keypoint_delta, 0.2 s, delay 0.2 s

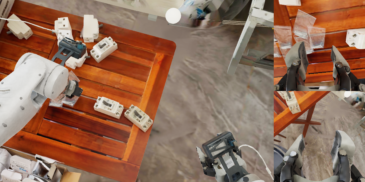R 182 986 211, -40 53 75, 88 0 48, 53. L -186 1036 384, 10 97 24, 91 0 -41, 46. Camera 1104, 0 94 34, 100 0 0

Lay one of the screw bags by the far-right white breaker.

R500500500496500498504500502 L495513503495501497504500494
